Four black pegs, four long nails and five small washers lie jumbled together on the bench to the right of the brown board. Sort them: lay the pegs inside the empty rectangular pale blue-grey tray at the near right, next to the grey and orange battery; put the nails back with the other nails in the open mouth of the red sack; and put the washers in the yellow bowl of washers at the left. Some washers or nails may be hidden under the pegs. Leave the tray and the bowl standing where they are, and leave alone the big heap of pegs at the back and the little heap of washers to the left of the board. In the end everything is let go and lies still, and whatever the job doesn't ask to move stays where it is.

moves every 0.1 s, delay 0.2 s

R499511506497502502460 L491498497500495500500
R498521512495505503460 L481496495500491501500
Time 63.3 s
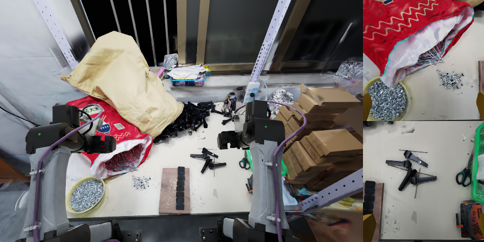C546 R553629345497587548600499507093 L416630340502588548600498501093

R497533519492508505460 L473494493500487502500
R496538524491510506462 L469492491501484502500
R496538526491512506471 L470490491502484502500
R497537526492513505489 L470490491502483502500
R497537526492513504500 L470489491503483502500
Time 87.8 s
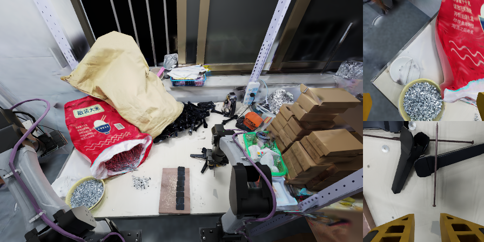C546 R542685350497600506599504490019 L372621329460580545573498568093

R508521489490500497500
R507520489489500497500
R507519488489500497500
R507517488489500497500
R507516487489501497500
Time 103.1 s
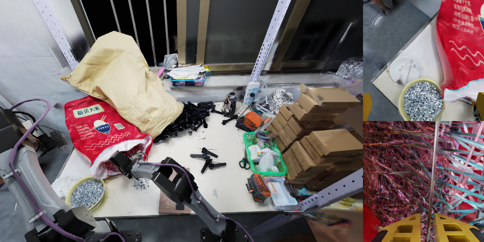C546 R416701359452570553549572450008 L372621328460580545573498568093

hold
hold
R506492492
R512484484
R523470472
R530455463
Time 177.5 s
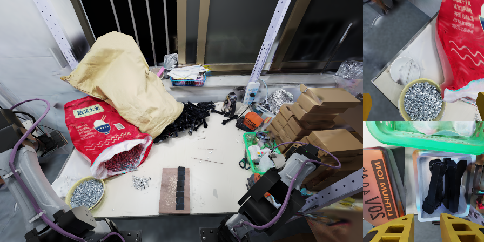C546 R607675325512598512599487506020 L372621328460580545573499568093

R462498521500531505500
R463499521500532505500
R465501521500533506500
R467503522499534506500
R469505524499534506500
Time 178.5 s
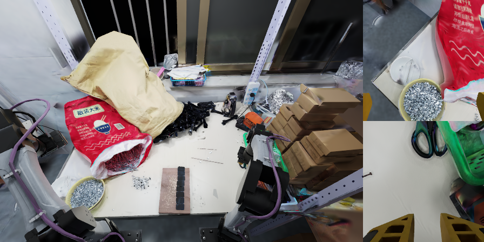C546 R578681348506600507586498449020 L372621328460580545573499568093

R471501528499532503500
R471501528499532502500
R470502527498532503500
R470502526498532503500
R470502525497532503500
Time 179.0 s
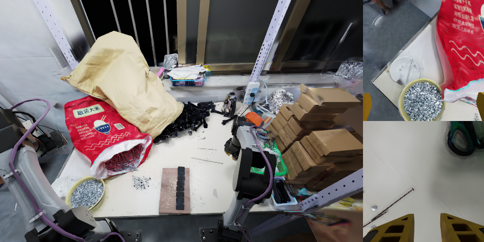C546 R566684360504600506565502424020 L372621328460580545573499568093

R469503524497532503500
R468503524496531503500
R467504523496531503500
R467505522495531504500
R468509520495531504500
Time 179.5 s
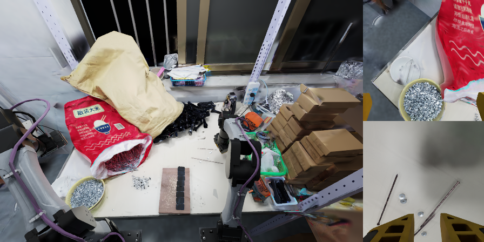C546 R553688373503600504536503407020 L372621328460580545573499568093

R469512518494530504500
R478509508494523504500
R482512503494518503500
R486513499495513503500
R486514501496511503500
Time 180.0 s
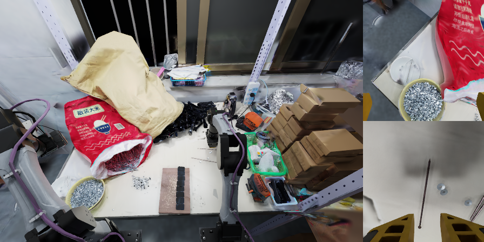C546 R543694384502600503507503400020 L372621328460580545573499568093

R487513502496508503500
R488512503498505502500
R491509504499504502500
R493508503500503502500
R494508502500502502500
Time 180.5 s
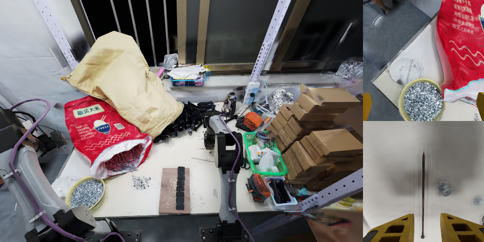C546 R540700384502600499497499400020 L372621328460580545573499568093

R494511500499501502500
R494514497497501502500
R495513496497501502500
R495512495497501502500
R495510495497501502500
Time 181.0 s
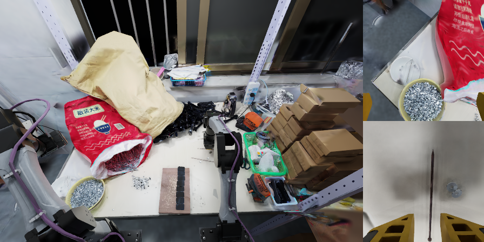C546 R540701386502600501496501400020 L372621328460580545573499568093

R495508495497501502500
R495506496497501502500
R495506495497501502500
R495506494496501502500
R495506494496501502500
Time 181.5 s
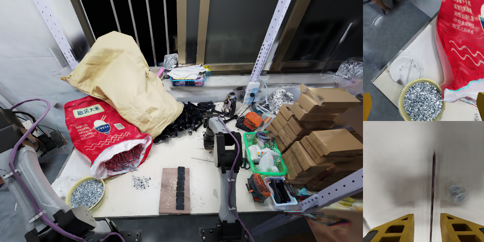C546 R540703386502600501496502400020 L372621328460580545573499568093

R495505495497501502500
R496503495497501501500
R497500496
R499499497
R500499497
R501498497
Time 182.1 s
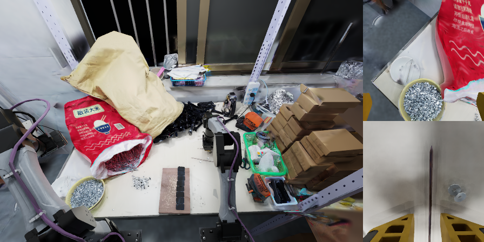C546 R538705386500600500495500400020 L372621328460580545573499568093

R501498498
R501498500
R501498501
R501498502
R500498502
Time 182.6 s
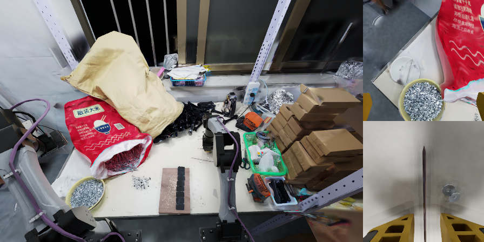C546 R538705384500600498495498400020 L372621328460580545573499568093

R500498503
R500499502
R500499502
hold
hold
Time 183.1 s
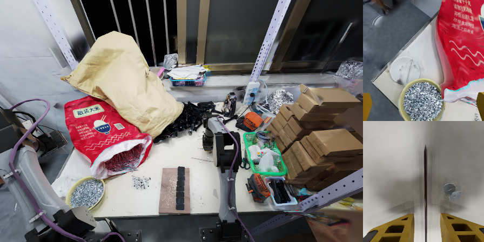C546 R538704385500600498495498400020 L372621328460580545573499568093

R500503501
R500506502
R499509502
R499510503
R498509505
R498507505
R498505506
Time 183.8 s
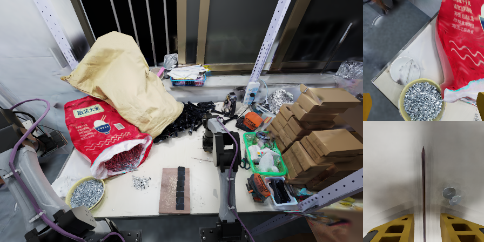C546 R538706384501600496495496400020 L372621328460580545573499568093

R498505506
R498505506
R498505506
R498505506
R499505506
R499504506
R499504505
R499504504
R499504504502500501481
R499504504502500501481
R499504500500500500494
R500504498
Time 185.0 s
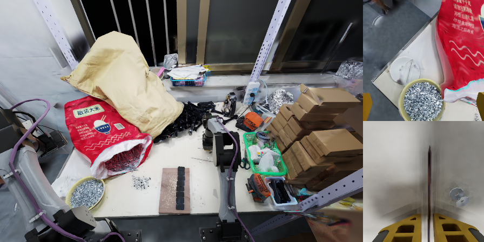C546 R538707386500600499495499400004 L372621328460580545573499568093

R500504497
R500504497
R500504497
R500504497
R500504497
R500504497
R500504497
R500504497
R500504497
R500504497
R500491497
R500479497
R498457497501498502499
R497436496502496503499
R481429487505491505499
R466427478509487507499
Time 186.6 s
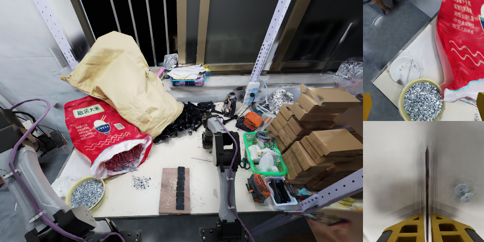C546 R538705387500600500495500400002 L372621328460580545573499568093

R470438477508489506499
R467449478509489506499
R468463482510491506499
R466473479510490506499
R463470484513490507499
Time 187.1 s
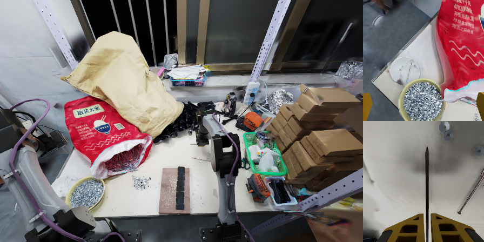C546 R526692383494600505505505400002 L372621328460580545573499568093

R457465489517490508499
R457463491519491509499
R458463492519492509499
R458465493518492509499
R458466493518493509499
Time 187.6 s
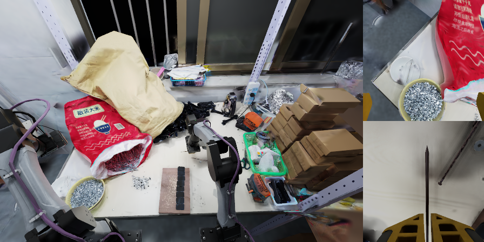C546 R510694372487599509520511403002 L372621328460580545573499568093

R458466492518493509499
R458466492518493509499
R458464494519494510499
R458464495519494510499
R458464494519494509499
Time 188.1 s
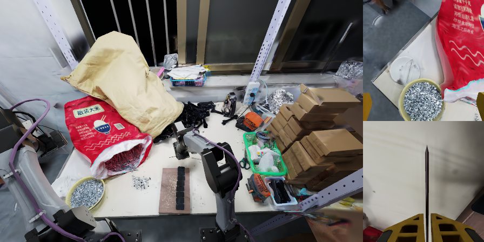C546 R495694366481597516530522407002 L372621328460580545573499568093

R458464495520494509499
R458464496520495509499
R460463497521496508499
R461462500522496508499
R461461500522497508499
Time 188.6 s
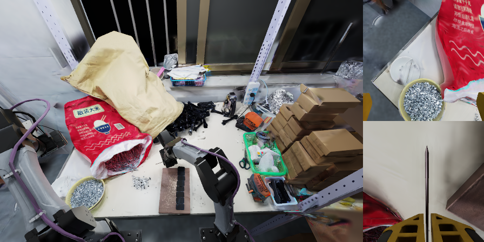C546 R475694357470592524541535416002 L372621328460580545573499568093

R460460500522497509499
R460460500522497509499
R459461500522497509499
R460464500521498508499
R460467500521498508499
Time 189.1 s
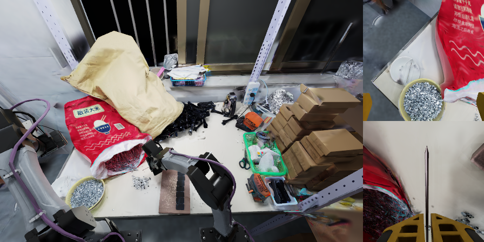C546 R458693351463587534548549427002 L372621328460580545573499568093

R458473504520498507499
R456479508520498507499
R454479512520498507499
R453477521518500508499
R451474530516501509499
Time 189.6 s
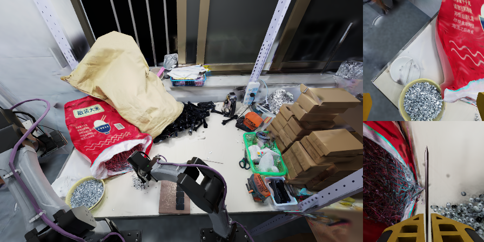C546 R444694345457581541553559439002 L372621328460580545573499568093

R454476535514502509499
R468474529512503507499
R476476528511503506499
R479475529510502505499
R477476531510502506499
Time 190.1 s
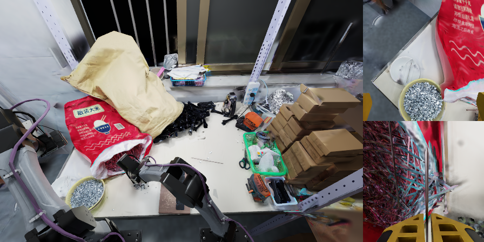C546 R429701349455576546553564445002 L372621328460580545573499568093

R480476528509502505499
R484476525509502505499
R486473525509502505499
R487475525509502505499
R488479525508502504499
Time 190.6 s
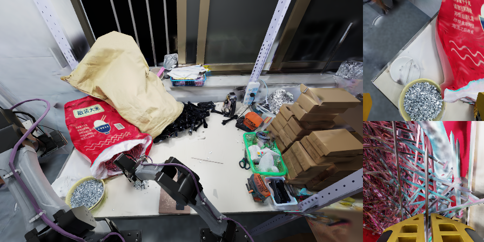C546 R423704353454575547553566446002 L372621328460580545573499568093

R492481523507502504499
R493484523507502503499
R494487523506502502499
R494488523506503502499
R497489522506503502499
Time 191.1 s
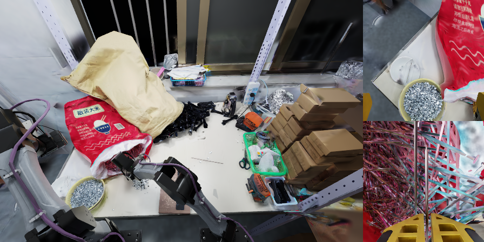C546 R420702355452573548551568448002 L372621328460580545573499568093

R500490519506502501499
R501490518505502501499
R501490518505502500499
R501491517505502500499
R502491517505502500499
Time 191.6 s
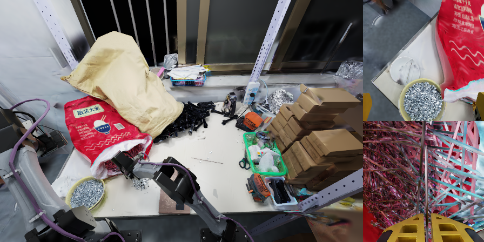C546 R418702356451572549550569448002 L372621328460580545573499568093

R502491516505502500499
R502491516505502500499
R502491516505502500499
R502491516505502500499
R502491516505502500519
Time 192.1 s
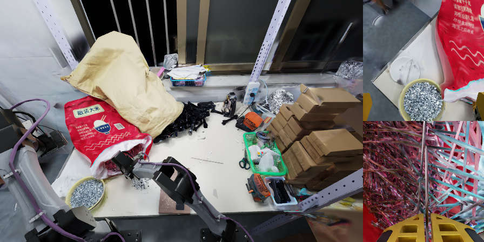C546 R418702356451572549550570448002 L372621328460580545573499568093

R503491515505502500519
R502490512504502500514
R501488509503502501500
R500488507503502501500
R500489505
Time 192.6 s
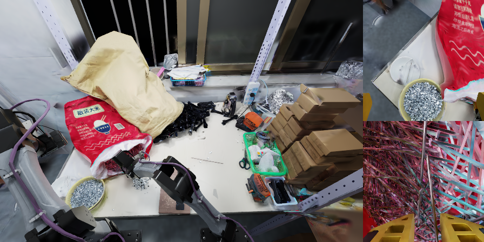C546 R419703359452571551550570449020 L372621328460580545573499568093

R505482494
R509476483
R521465469
R531452457
R535448461502496500500
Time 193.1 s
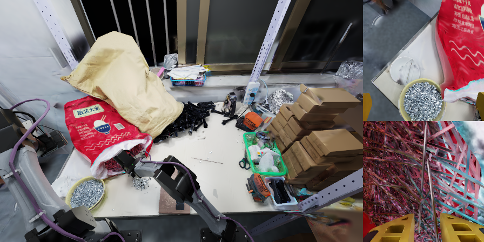C546 R422703360455572553551570449020 L372621328460580545573499568093

R534449468503493499500
R536461477503492496500
R540479484503488489500
R541491491502484484500
R542496497502481481500
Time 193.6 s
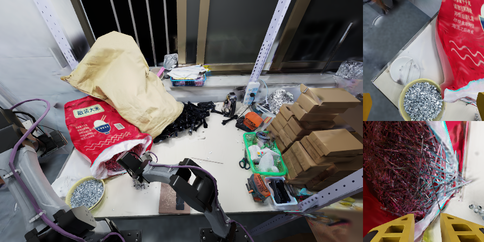C546 R434688349454571553555570455020 L372621328460580545573499568093

R541497497502478481500
R539497493501475481500
R537496491501473481500
R536496491500472482500
R537497491500472482500
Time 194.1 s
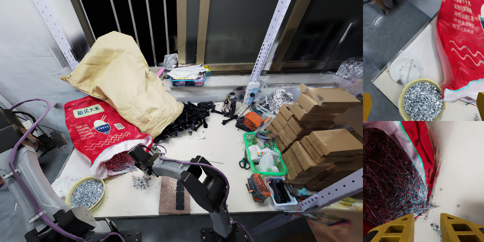C546 R448688354462578550575558468020 L372621328460580545573499568093

R537497490499471483500
R537497490498471484500
R537497489498471484500
R536496489498471485500
R535495489497470486500
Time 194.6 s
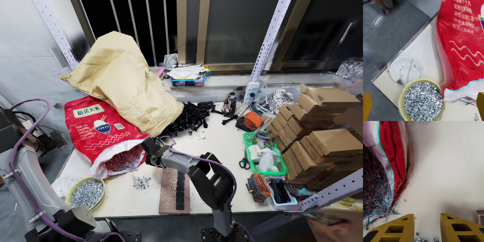C546 R463689359470586542593535495020 L372621328460580545573499568093

R534494489497470487500
R533492491497469488500
R531489492497469489500
R529487493497469490500
R527486494497469491500
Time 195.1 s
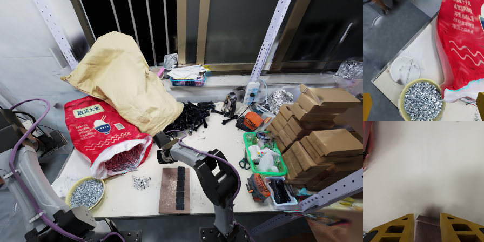C546 R477691362479592533597515520020 L372621328460580545573499568093

R527487494496469491500
R527490494495469491500
R527492493494469491500
R528496493492469491500
R528500491491468491500
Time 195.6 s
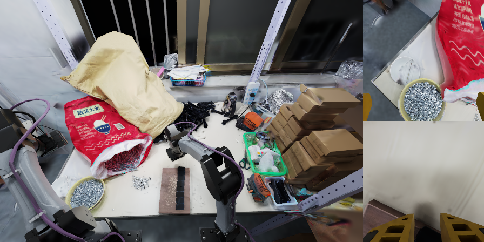C546 R492689367486596526585498552020 L372621328460580545573499568093

R528504491489469492500
R528504490489469492500
R528503491488469493500
R527503491488469494500
R527504491488469494500
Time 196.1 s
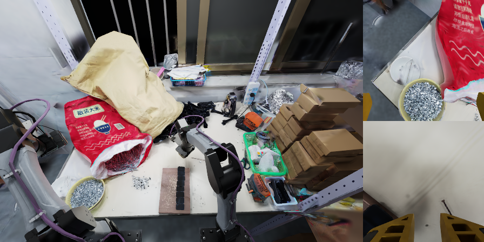C546 R505689371493598518563490577020 L372621328460580545573499568093

R526508489487469494500
R526510489487469494500
R522516489488474495500
R518518488489480497500
R514517487491486498500
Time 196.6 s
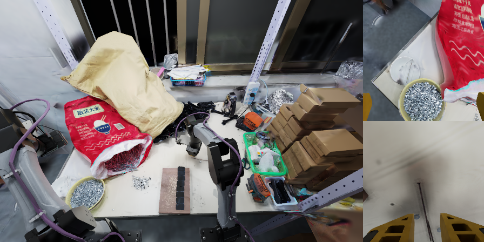C546 R516693374499600508533493594020 L372621328460580545573499568093

R509514487492490499500
R504513487494494500500
R501514486494496501500
R499515486495498502500
R499515486495499502500
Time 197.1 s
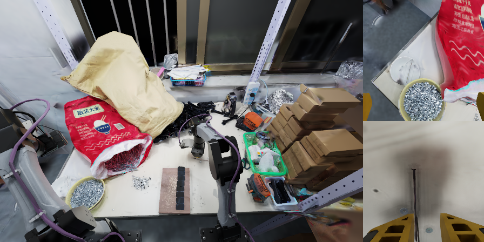C546 R521698375502600503518496598020 L372621328460580545573499568093

R499515486495500502500
R498515487495501502500
R498514486495501502500
R498513485494501502500
R498510485494501502500
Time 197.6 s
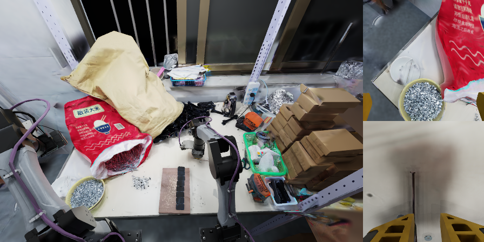C546 R521701375502600504516496599020 L372621328460580545573499568093

R498508486495501502500
R498507485495501502500
R498506485495501502500
R498506484494501502500
R498503487495501501500
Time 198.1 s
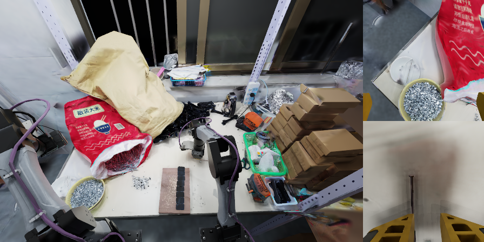C546 R521703375502600503516497599020 L372621328460580545573499568093

R498500491497501501500
R498500492497500501500
R498499493497500501500
R497498495
R497498496
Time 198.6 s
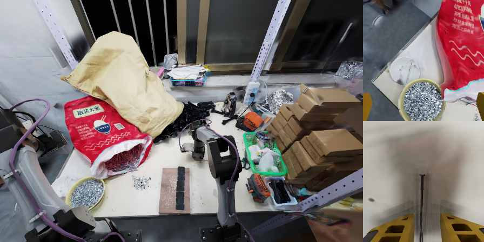C546 R522705373502600501516499599020 L372621328460580545573499568093

R498498497
R498498499
R498498500
R499498501
R499498502
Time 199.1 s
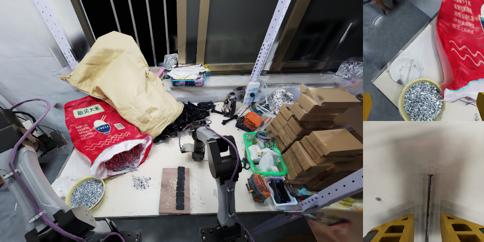C546 R521705371501600498516502599020 L372621328460580545573499568093

R500498502
R500498502
R500498502
R499498502
R499498502
R500498502
R500498502
R500498502
R499498502
R498501503501501501500
R496503504501502501500
R494505505
R493507506501503500500
R492510507501503500500
R492512506
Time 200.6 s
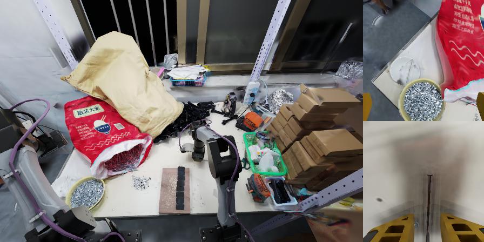C546 R521704371501600498518501598020 L372621328460580545573499568093

R495513504
R497512504
R498511504
R498510504
R498510504
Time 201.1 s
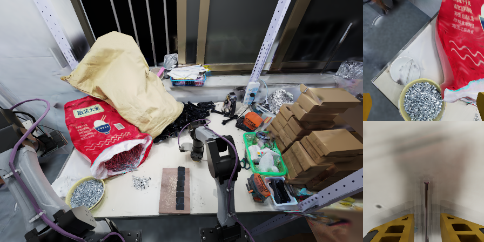C546 R520705372501600499520501598020 L372621328460580545573499568093

R498509504
R498506504
R498503503
R498502503
R499502502
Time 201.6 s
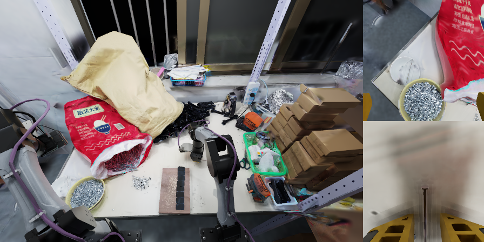C546 R520707372501600498521502598020 L372621328460580545573499568093

R499502501
R500502500
R500502500
R500502500500500500480
R500502500500500500480
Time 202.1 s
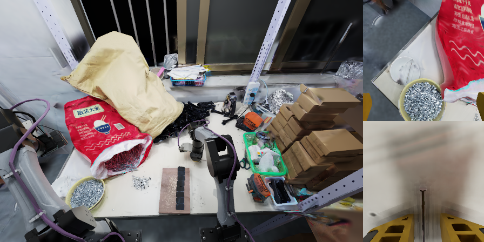C546 R519707373501600499521501598020 L372621328460580545573499568093

R501502498499500500494
R502502495
R502502496
R502502496
R502502496
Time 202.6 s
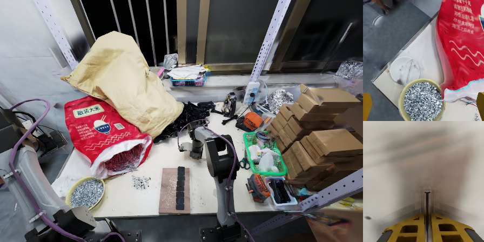C546 R519707374501600501521499598002 L372621328460580545573499568093

R502502496
R502502496
R502502495
R502502496
R502502496
R502502496
R502502496
R502490496
R502477496
R500456495500508502499
R498436493501515504499
R491435488503522506499
R485436484505525508499
R477448481505527510499
R472461479504528510499
